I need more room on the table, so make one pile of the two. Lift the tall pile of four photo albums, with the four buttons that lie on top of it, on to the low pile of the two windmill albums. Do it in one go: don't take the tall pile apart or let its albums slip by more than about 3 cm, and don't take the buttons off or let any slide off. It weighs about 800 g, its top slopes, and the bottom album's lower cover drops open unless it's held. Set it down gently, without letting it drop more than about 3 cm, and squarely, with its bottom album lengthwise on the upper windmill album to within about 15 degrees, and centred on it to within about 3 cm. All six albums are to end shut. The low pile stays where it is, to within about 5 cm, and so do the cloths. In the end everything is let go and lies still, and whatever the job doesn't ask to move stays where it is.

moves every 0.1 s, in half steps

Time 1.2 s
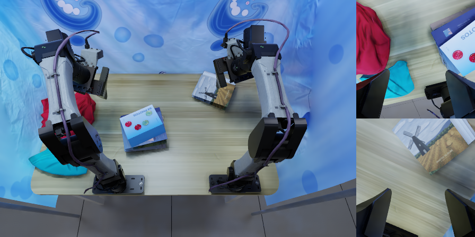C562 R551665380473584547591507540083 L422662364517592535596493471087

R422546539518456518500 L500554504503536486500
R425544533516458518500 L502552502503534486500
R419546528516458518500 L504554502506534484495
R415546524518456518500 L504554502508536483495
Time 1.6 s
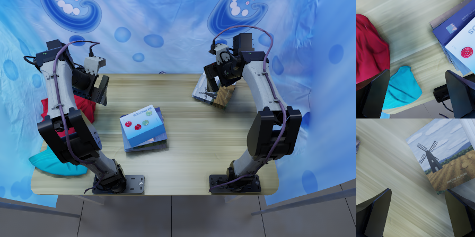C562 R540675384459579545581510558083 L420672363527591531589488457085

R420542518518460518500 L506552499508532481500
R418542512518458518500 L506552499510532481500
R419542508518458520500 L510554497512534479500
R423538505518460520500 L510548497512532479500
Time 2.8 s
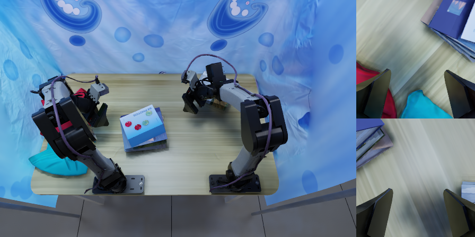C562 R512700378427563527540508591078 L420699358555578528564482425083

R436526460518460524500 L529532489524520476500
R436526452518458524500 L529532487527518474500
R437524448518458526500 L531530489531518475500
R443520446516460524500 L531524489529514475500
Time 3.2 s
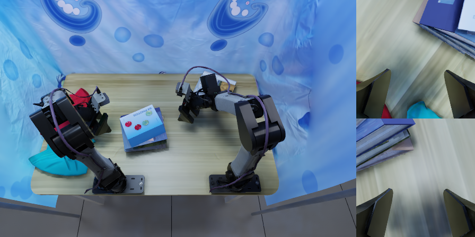C562 R504707370419556517523504597078 L422706355564571531556485418083

R445516443516460526500 L533520489528512477500
R453510447516464526500 L533512493528510479500
R457510446514466523500 L531510491526508478500
R460506452512468521500 L529506493524506480500
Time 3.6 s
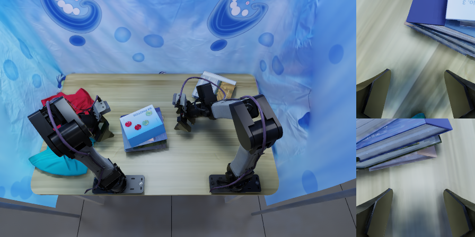C562 R499711363413549508509500600078 L425710353569564535551492414083

R469498467508476517500 L524498496518504482500
R475496469506478517500 L524494498516502483500
R479498468505480515500 L524492498514502483500
R479502464503480514500 L527494495510500481500
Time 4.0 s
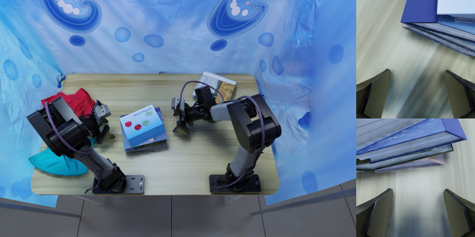C562 R496712360411545504503496600078 L426712353571560537548498412083

R481502464503482514500 L525494494508498481500
R481500466503482512500 L525494494508498483500
R483498468503482512500 L523494492508498483500
R481498468501482512500 L523492492508498483500
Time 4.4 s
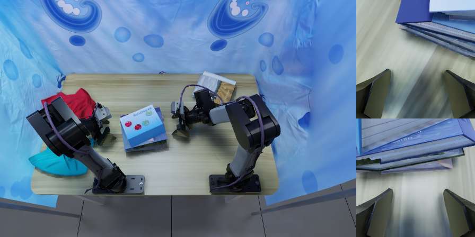C562 R495712357410543501499494600078 L427713352572558538547500412083

R485498470499484512500 L521490494508498483500
R489498473499488510500 L522488496504498482500
R490498479497488510500 L520488498504496482500
R490496481497490508500 L520488496502496484500
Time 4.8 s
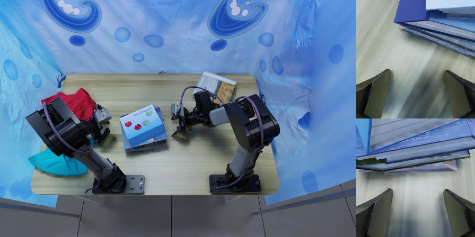C562 R495713356409542500497493600078 L427713352572557539547502412083

R490494483497490508500 L520488496502496484500
R490494483497490508500 L520486496500496484500
R491494485497492506500 L516488496499496486500
R495498489500494504500 L515490493497498488500
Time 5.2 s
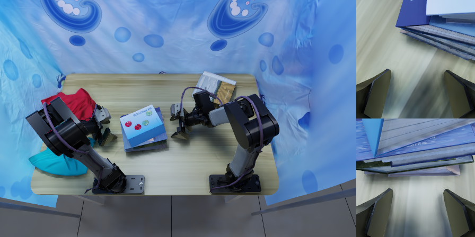C562 R493712355408540497494494600078 L428712353573554541548502412083

R497498494 L513494491495498489500
L511496491495500493500
L507498495
L502498496
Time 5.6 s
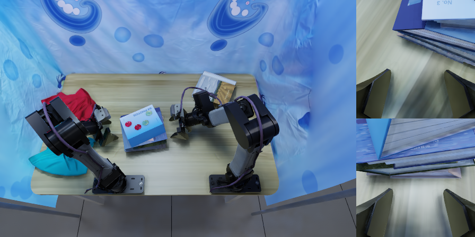C562 R493712354408539495492494600078 L429712352575552541548499413083

hold
hold
hold
hold
R487498509509502507500 L503510510504502500500
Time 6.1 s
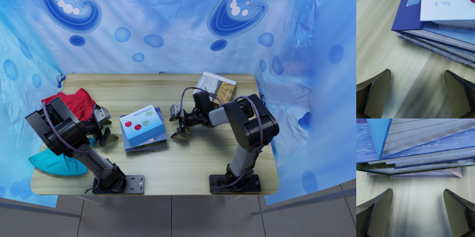C562 R493712354408539496492493599078 L430712352576551541548498413083

R474494516519502514500 L508520517506502501500
R467498513521500516500 L518524520508502499500
R465498513519502516500 L524526520508502499500
R465496511513502513500 L528518519506500499500
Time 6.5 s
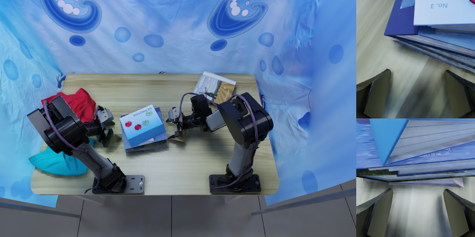C562 R488714353406533496490485598078 L433714352577549540547497412083

R467496507507504509500 L529512517504498496500
R471488505505500507500 L540500506499496488500
R478486500503498506500 L546486498496496480500
R494488499504496504500 L552482501496498478500
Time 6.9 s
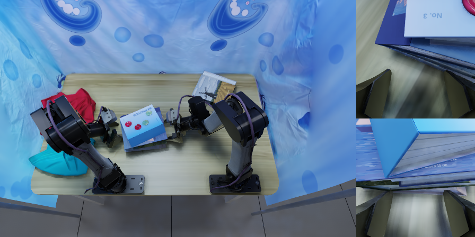C562 R486714352405531495490485598078 L437716352578548540547496412082

R506490497504494504500 L564480502498502476500
R525492494502492504500 L580478506501506472500
R539494492502490504500 L592476507501510468500
R551494487502490504500 L600474506501512464500
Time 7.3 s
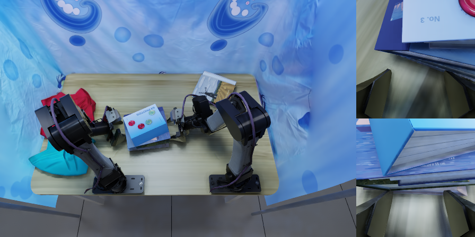C562 R490714353405530495490485598078 L442716354581546537541500409082

R558496481500490502500 L606472504502514462500
R562496478500490502500 L608472504502516460500
R560496478498490502500 L604472506502516458500
R542496478498490502500 L584472506500510462500
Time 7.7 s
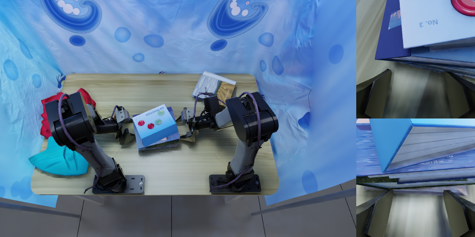C562 R500714353404528495490485598078 L454716355588539528531499405082

R534492483498492502500 L574474505499510464500
R530492485498494500500 L570474507501510468500
R527490489 L570474507501512468500
R523490494 L562476506501510472500
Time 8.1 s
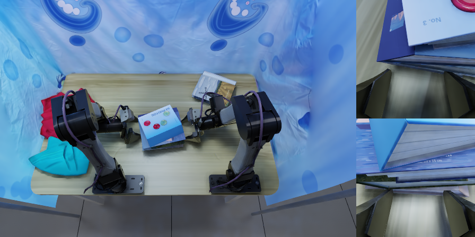C562 R506715353404528494490487599078 L460716356591534523525499403082

R518490498502496498500 L552478505500508476500
R514490501 L546480506500508478500
R512490503504498500500 L541482508502506480500
R509492511504500500500 L531488507502506484500
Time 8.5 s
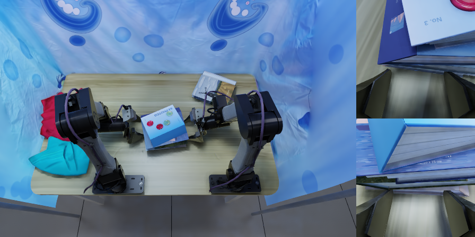C562 R508715353404529494490486599078 L463716356593531520522498402082

R505492515504502500500 L523492508501504490500
R502492518 L519494508501504492500
R502492516 L520494506501504494500
R502492516 L520494506501504492500
R502492516 L520494506501504492500
R502492516 L520494506501504492500
R502492516 L520494506501504494500
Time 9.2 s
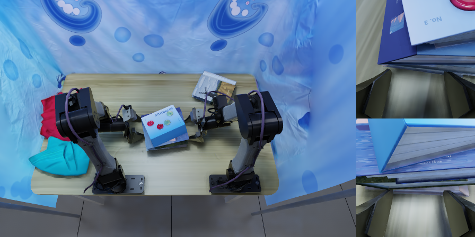C562 R509715353404529494490486599078 L463716356593531520521498402082

R502492516 L520494506501504492500
R501492514 L520494506501504492500
R499494512 L518494506501504494500
R499494508 L516494506501502494500
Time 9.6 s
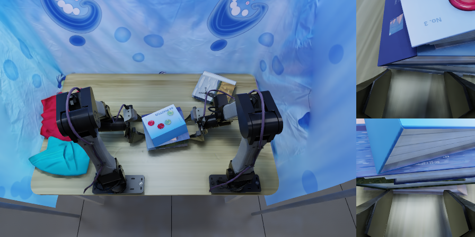C562 R509714354405530495491485598078 L464716357594530519520498402082

R498494504 L512494503
R496494502 L510494503
R496494502 L510494503
R496494502 L510494501
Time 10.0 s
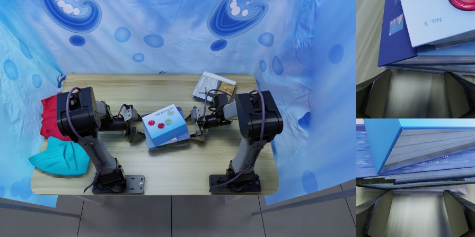C562 R510714355405530496491485598078 L465716357594530519520498402082

R496494500 L508494501
R496494500 L508494501
R494494499 L508494501
R494494499 L508494501
R494494499 L508494501
R494494499 L508494501
R496494500 L508494501
R494494499 L508494501
R485486493499496508500 L520478496498498484500
R473476485499490514500 L531464493494498475500
R468470481498488518500 L539450488485496464500
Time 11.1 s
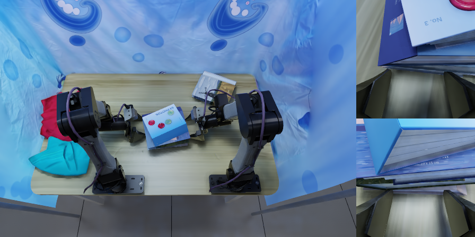C562 R510714355405530496491485598078 L465716357594530519520498402082

R462464476498486522500 L548434484476494456500
R464464476498486522500 L548432482462494454500
R464464476498488522500 L548428480448492451500
R466464477500488522500 L548426480440490450500
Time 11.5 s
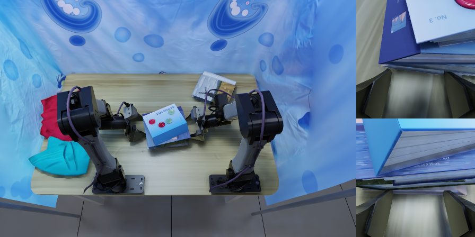C562 R510714355405531496492486599078 L465715357594530518521492403082

R466464475500488522500 L548424478436488450500
R466462473502486524500 L550426477438494454500
R464460472503484526500 L552426477442498454500
R463452470505482529500 L554430479452504459500
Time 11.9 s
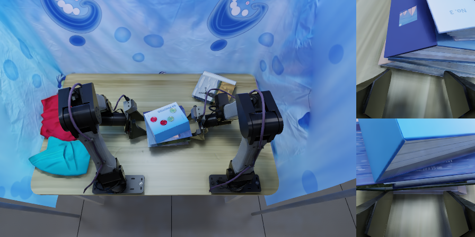C562 R510714356405531497493487599078 L466714358595529513520476405082

R459446470509480533500 L554434483465508463500
R455434470511480535500 L551434487473506465500
R453424469511478537500 L549432491475502465500
R455412468511478537500 L547420490477496468500
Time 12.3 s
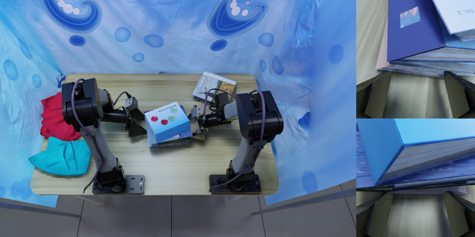C562 R510714356405531498493486599078 L467713358596527504513471405082

R455400466509478537500 L547408490479492468500
R459384464506480539500 L551394495479492468500
R461372466504480541500 L552380499481492470500
R466362475506482543500 L557366511487494471500
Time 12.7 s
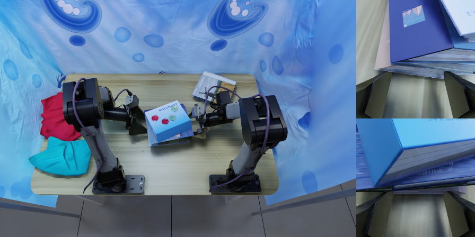C562 R511711356406533498493484598078 L468710357596527502510468406082

R470356481506484543500 L563360516487494471500
R475358484504488545500 L570364521487498469500
R479362484502490544500 L576368523487498469500
R485372493502492544500 L582376528489500467500
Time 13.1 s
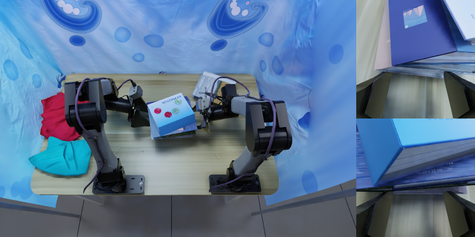C562 R515702359406533502495480598078 L472702362596529498507470405082

R486376497504494545500 L586380530491502467500
R491388505506498545500 L593390537493504465500
R495402510506500545500 L597402537495508465500
R499416514504502543500 L603416538493510465500
